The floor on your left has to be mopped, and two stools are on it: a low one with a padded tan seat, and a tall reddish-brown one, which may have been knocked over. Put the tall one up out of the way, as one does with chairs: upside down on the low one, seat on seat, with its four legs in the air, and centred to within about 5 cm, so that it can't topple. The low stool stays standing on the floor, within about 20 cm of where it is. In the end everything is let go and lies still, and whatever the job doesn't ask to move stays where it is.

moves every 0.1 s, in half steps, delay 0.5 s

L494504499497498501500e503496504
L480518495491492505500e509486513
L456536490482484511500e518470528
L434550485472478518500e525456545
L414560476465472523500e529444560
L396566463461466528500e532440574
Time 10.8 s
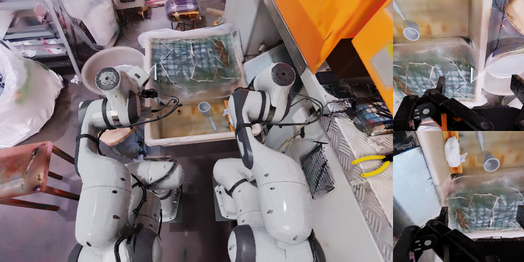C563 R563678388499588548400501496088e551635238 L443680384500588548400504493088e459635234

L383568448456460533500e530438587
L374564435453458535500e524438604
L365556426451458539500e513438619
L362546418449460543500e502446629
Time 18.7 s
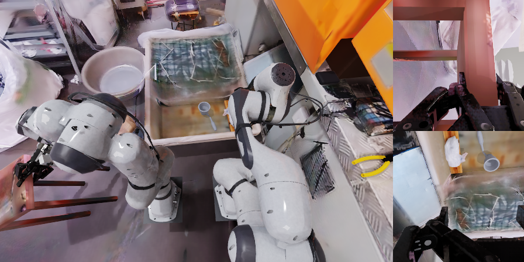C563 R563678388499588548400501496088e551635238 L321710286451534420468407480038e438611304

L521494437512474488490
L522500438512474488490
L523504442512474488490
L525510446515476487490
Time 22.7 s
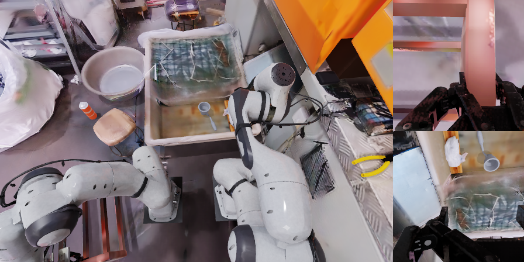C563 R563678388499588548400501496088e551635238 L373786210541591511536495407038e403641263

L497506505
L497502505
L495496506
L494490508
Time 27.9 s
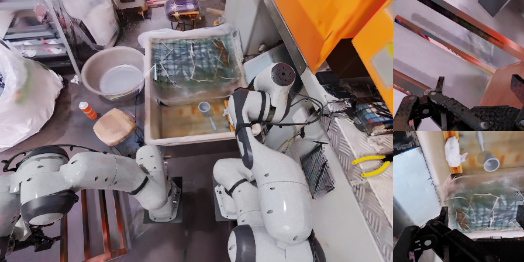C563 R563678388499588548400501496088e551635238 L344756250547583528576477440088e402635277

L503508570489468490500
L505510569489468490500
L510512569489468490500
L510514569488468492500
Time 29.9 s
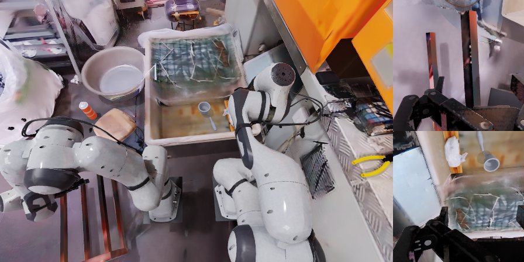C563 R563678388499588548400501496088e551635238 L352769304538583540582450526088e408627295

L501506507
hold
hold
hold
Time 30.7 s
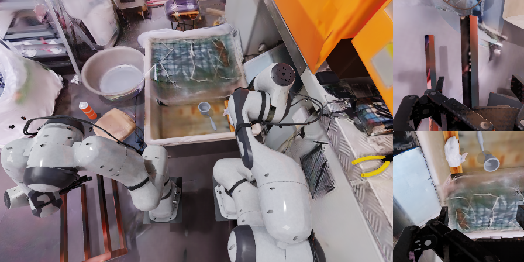C563 R563678388499588548400501496088e551635238 L353772308537583541581449529088e407627296

L519562525
L509532513
L510526511499498502492
L511526514499498502492
L516534518500500500494
L509526513
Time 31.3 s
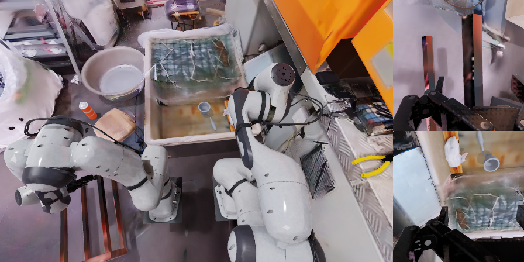C563 R563678388499588548400501496088e551635238 L357781311538583541581449529088e404630297

L503518508500500500492
L504514506499500502492
L507518508499500502494
L507516508
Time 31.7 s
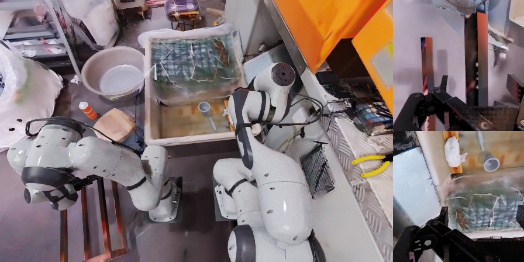C563 R563678388499588548400501496088e551635238 L360787314537583541581450529080e402633298

L506514507
L504514506
L504514506
L502508505
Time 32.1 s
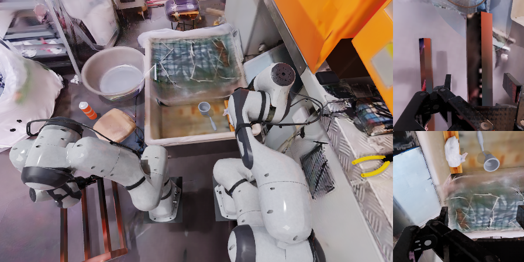C563 R563678388499588548400501496088e551635238 L361791316537584541581450529072e400635299

L501504503500500500460
L499502502500500500460
L500500500500500500460
L500500500500500500460
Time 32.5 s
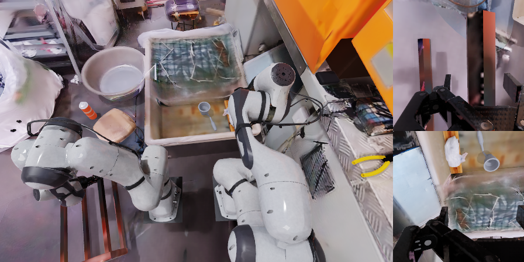C563 R563678388499588548400501496088e551635238 L363793317537584541581450530073e399636299

L500502500500500500460
L500502500500500500461
L498502499500500500468
L498502499500500500468
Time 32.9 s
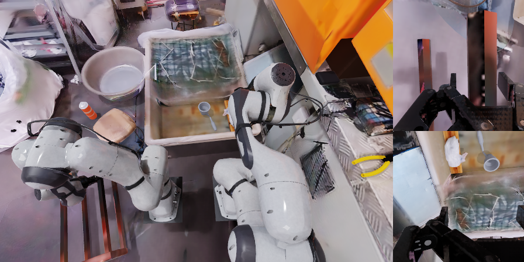C563 R563678388499588548400501496088e551635238 L363794318537584541581450530055e398636299

L498502499500500500468
hold
hold
hold
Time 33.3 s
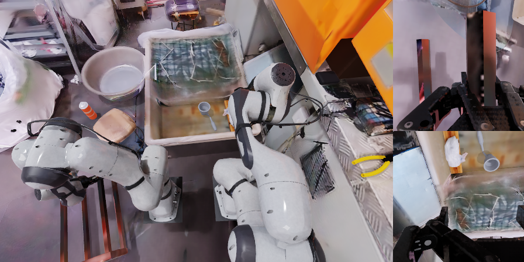C563 R563678388499588548400501496088e551635238 L363794318537583541581450529033e399636299

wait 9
L500486500504500502490
L504470502507500503490
L510442502515500505490
L516422508521500507490
L525404514525500507490
L531396514527500508490
L538386513533500509490
L541384512534500512490
L550388510536500512490
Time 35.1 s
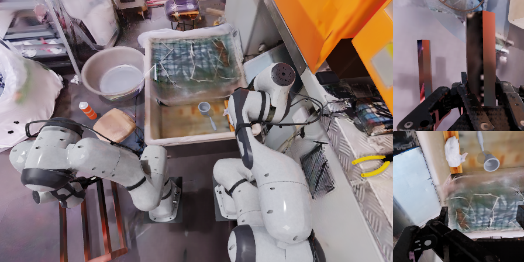C563 R563678388499588548400501496088e551635238 L364788317535582546583450527033e403632297

L553390509537500511490
L558394507540500510490
L561400502538500509490
L557406505539500507490
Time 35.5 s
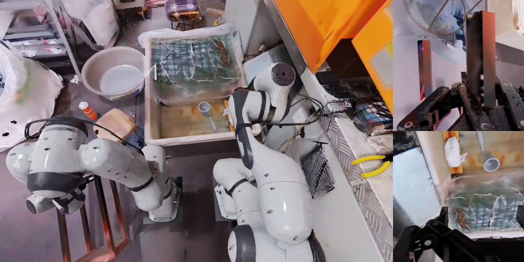C563 R563678388499588548400501496088e551635238 L369768318529574561586452517033e417621292

L551408504540500505490
L536414503542498500490
L527420504541498497490
L516428508541498493490
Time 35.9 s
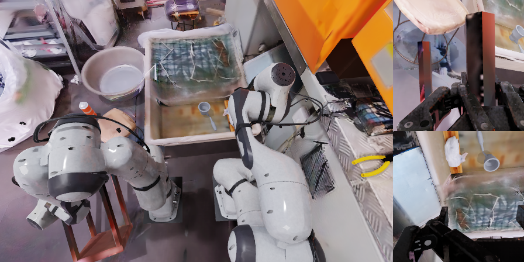C563 R563678388499588548400501496088e551635238 L380747318523558578590457505033e432613289

L505434509541498493490
L499446506539498492490
L497452505537498491490
L495454506532496493490
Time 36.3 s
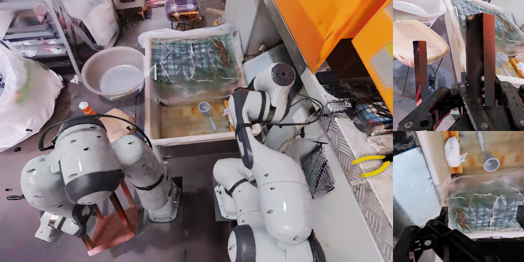C563 R563678388499588548400501496088e551635238 L388731318520536591592460496033e439611286

L495450506529496496490
L494430508521498497490
L492412507518500495490
L486388511512502497490
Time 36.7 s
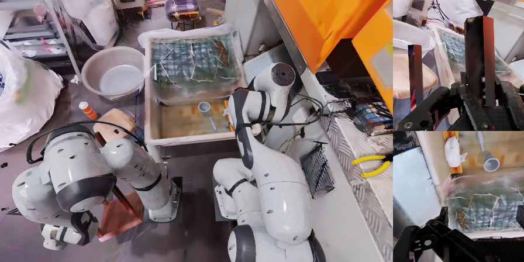C563 R563678388499588548400501496088e551635238 L389720318518508598589457487034e433613282

L482376514510502498468
L473378520504504500468
L469386523504506500467
L469404523503506499490
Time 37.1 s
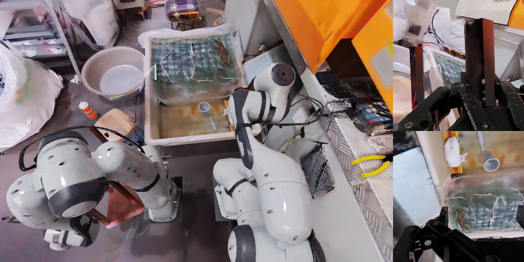C563 R563678388499588548400501496088e551635238 L387713319516495599589457484033e430615280

L473416520505506498490
L482432516505504498490
L485440513505504498490
L495460506
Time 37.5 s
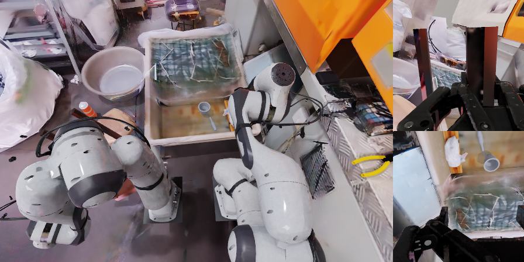C563 R563678388499588548400501496088e551635238 L382693323517492598588457481033e441610285

L504472502505502498490
L509480500505502498490
L507480499505502498490
L504478500
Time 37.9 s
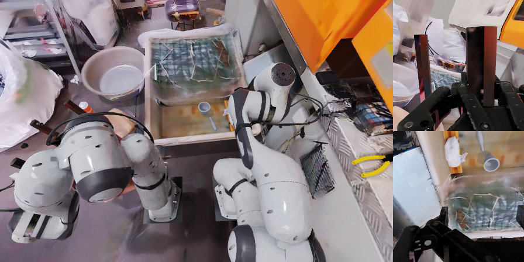C563 R563678388499588548400501496088e551635238 L376681327520492598588457479033e446609288

L504478500
L503484499
L503494499
hold
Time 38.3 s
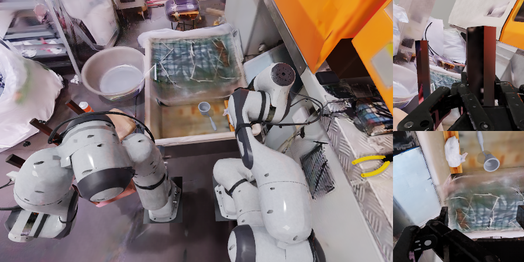C563 R563678388499588548400501496088e551635238 L375679327520492598588457479033e447609288

hold
hold
hold
hold
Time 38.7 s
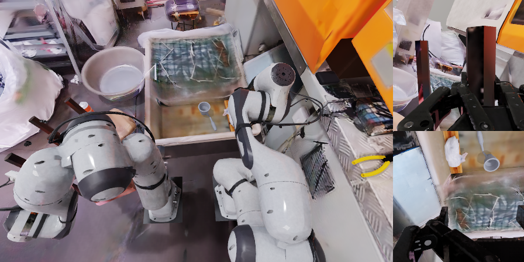C563 R563678388499588548400501496088e551635238 L376677327520490597587457477033e447609288

hold
L499484502
L496466503
L494442508500502500490
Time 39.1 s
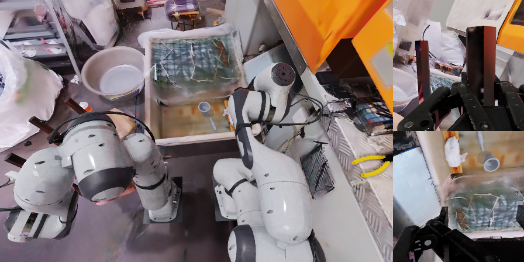C563 R563678388499588548400501496088e551635238 L376676327520490597587457477033e448609288

L490430513500504500490
L482420525499508502490
L475412535497508501490
L465412552497512501490
L461418564497514501490
L461436570499516502490
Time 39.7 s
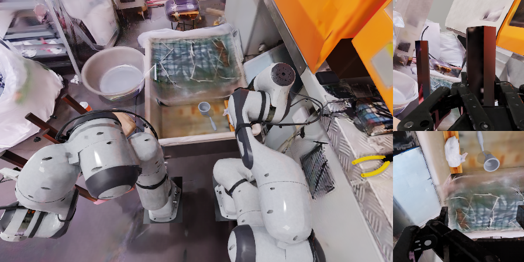C563 R563678388499588548400501496088e551635238 L376668328522490597587457476033e451608289

L457448568499514502490
L462464562498512499490
L466470559498510499490
L469474561498510499490
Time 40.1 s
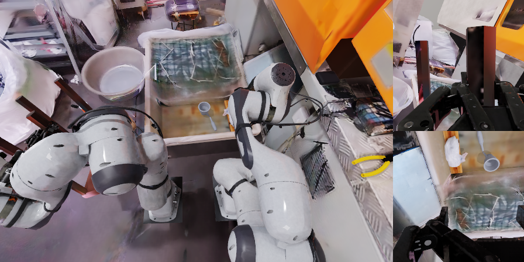C563 R563678388499588548400501496088e551635238 L371649338531492595585457468033e454608292

L471478562500510500490
L474482565500512500490
L473484567500510500490
L475486568500510500490
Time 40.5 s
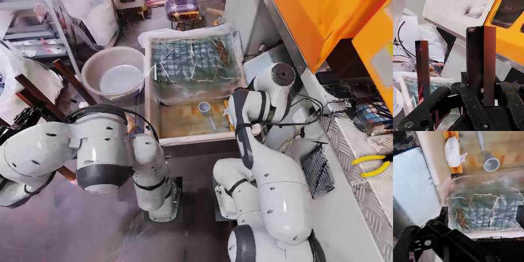C563 R563678388499588548400501496088e551635238 L366640350541493591581457461033e449608293

L478488567500510500490
L480490568500510500490
L480494570500510500490
L482494571500510500490
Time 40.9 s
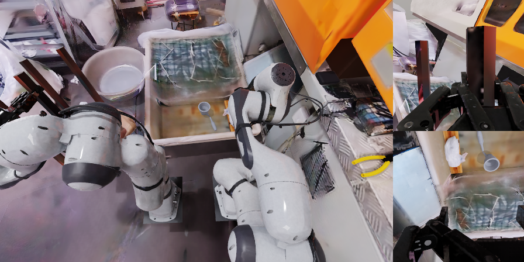C563 R563678388499588548400501496088e551635238 L363636363549493587577457453033e442609295

L484496572500510500490
L489500572501510498490
L489500572502510501490
L490500573502510501490
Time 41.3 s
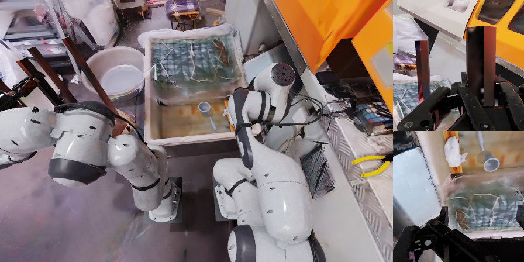C563 R563678388499588548400501496088e551635238 L361633377557494582573457446033e434612298

L492498574500510500490
L495500573500508500490
L498502572500508500490
L499510572500508500490
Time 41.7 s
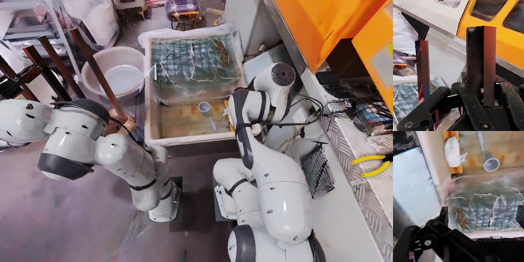C563 R563678388499588548400501496088e551635238 L361633391564494576567457440033e426615302

L500516571500510500490
L501530564500508500490
L499538559502506501490
L499550546502504501490
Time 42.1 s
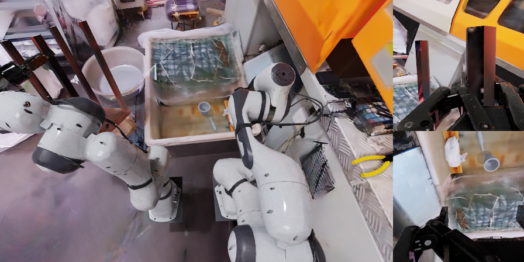C563 R563678388499588548400501496088e551635238 L362633405571494570561457434033e418620307

L499554535
L497554516502500501490
L499548502504500502490
L506536478507500503490
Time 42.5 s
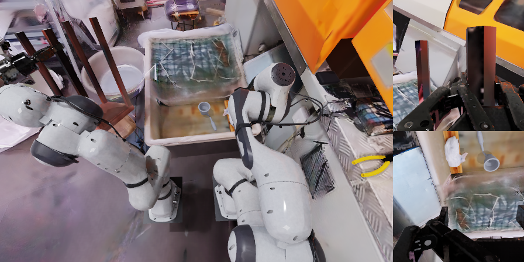C563 R563678388499588548400501496088e551635238 L364637418577494564556457429033e412626312

L510528465512498503490
L513520453512496503490
L515518449512496503490
L517520450512498503490
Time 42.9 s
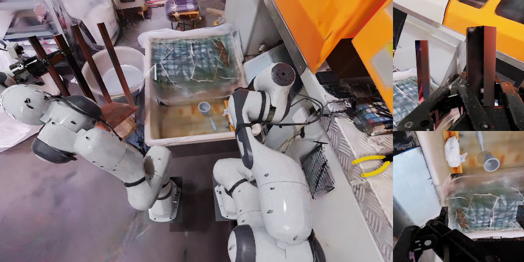C563 R563678388499588548400501496088e551635238 L366648423579493562554458427033e408629315

L515520449512498503490
L517522450511498505490
L517524450511498505490
L515526449511498505490
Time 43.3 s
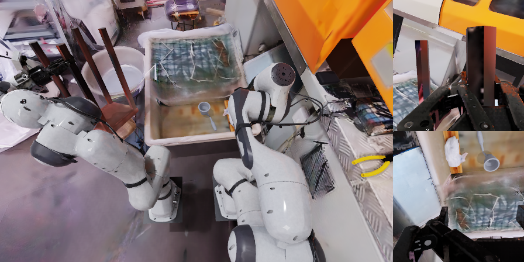C563 R563678388499588548400501496088e551635238 L368653415579491561554464424033e410627312

L514526451512498503490
L516528452511498505490
L517530453511498505490
L516532452511500505490
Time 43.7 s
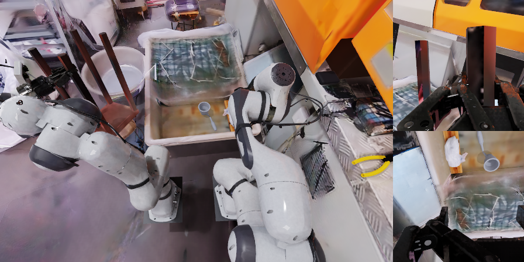C563 R563678388499588548400501496088e551635238 L372656403579487560555473421033e413624308

L514532451512500503490
L515534454511498505490
L515534458511498505490
L510526474507498503490
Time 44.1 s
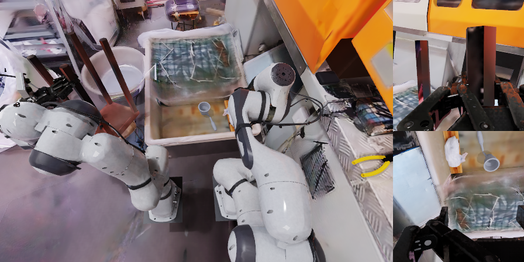C563 R563678388499588548400501496088e551635238 L376660392579484559556482419033e416621305

L507522481505500503490
L507522481505500503490
L506524478505500503490
L503522484
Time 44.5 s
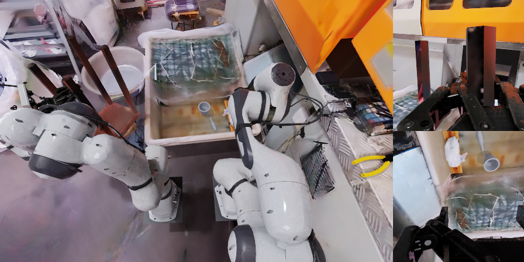C563 R563678388499588548400501496088e551635238 L379664382580482557556489418033e416621303

L503518488503498504490
L505518489
L503520488504498502490
L502518490
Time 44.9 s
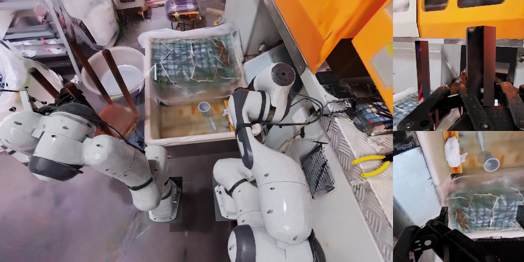C563 R563678388499588548400501496088e551635238 L381667377580480557557494418033e417620301

L502518490504500502490
L502516492
L502514496
L499510502
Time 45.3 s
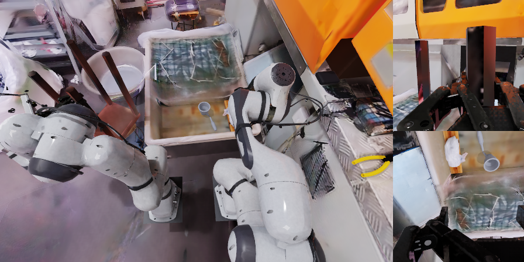C563 R563678388499588548400501496088e551635238 L382669375580480557557496418033e417620301

L499510502
L499510502
L499510502
L499510502
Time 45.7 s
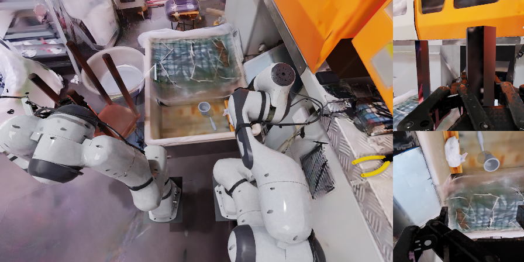C563 R563678388499588548400501496088e551635238 L382670373580479556557498418033e416621300

L498510504
L498508504
L498508504
L498508504
L498508504499500502532
L498508504499500502532
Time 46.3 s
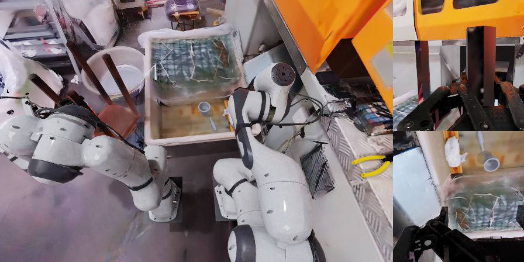C563 R563678388499588548400501496088e551635238 L382670372580479556557498418033e416621300

L497508505499498502532
L498504504499498502524
L500500500500500500514
L504498497500500500505
hold
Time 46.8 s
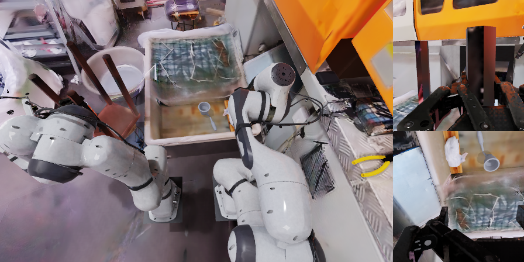C563 R563678388499588548400501496088e551635238 L382670372580479556557498418037e416621300

hold
hold
hold
hold
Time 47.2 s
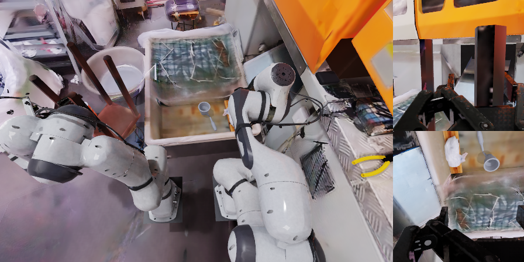C563 R563678388499588548400501496088e551635238 L382671373580479556557498418065e416621300

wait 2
L485500491500500500524
L470500479500500500524
L455502468501502498522
L453502467501502498512
L471502482
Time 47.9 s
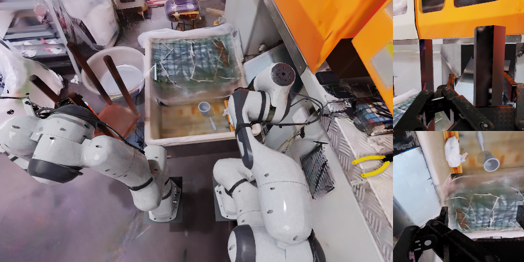C563 R563678388499588548400501496088e551635238 L382671373580480557557498418064e416621300

L478498485
L479498484
L470500479
L479500484
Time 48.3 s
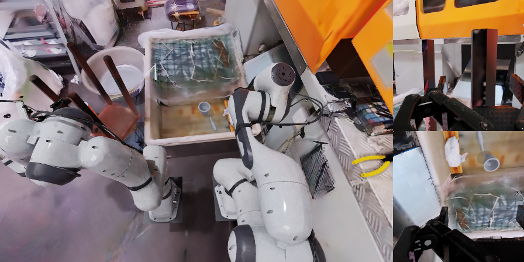C563 R563678388499588548400501496088e551635238 L376672368580480557558498419087e413623299

L486500491
L487498494
L485500491
L485500489
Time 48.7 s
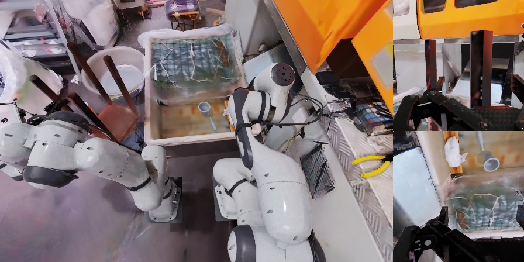C563 R563678388499588548400501496088e551635238 L371672365580480557558499419088e409625298

L487500490
L486500491
L488500492
L494500495
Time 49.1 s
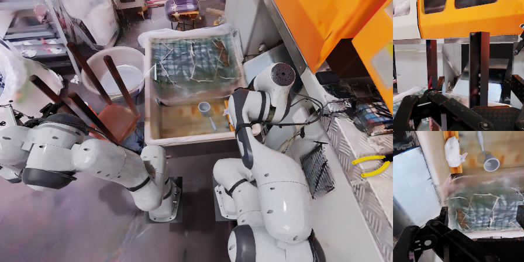C563 R563678388499588548400501496088e551635238 L368672363580480557558499418088e407627297

hold
hold
hold
hold
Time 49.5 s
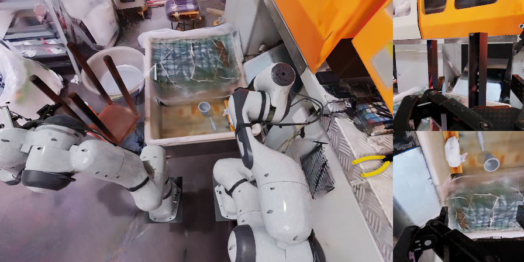C563 R563678388499588548400501496088e551635238 L366672361580480557558499418088e405629296

hold
hold
hold
hold
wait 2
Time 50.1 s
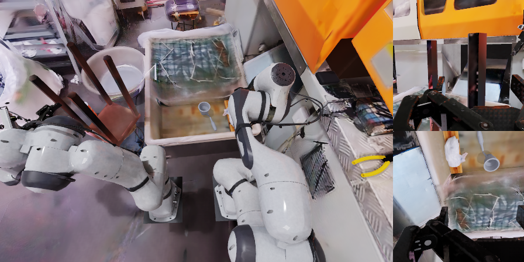C563 R563678388499588548400501496088e551635238 L365672361580480557558498418088e405629296

hold
hold
hold
hold
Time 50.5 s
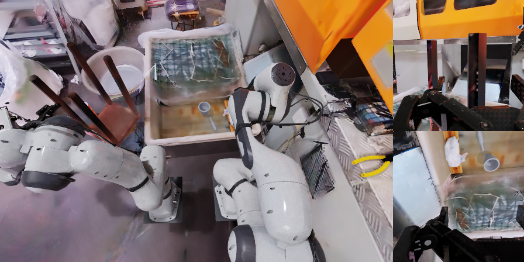C563 R563678388499588548400501496088e551635238 L365672361580479557557498418088e405629296

hold
hold
hold
hold
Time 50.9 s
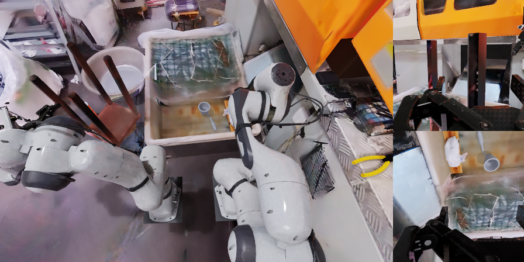C563 R563678388499588548400501496088e551635238 L365672361580479556557498418088e405629296

done
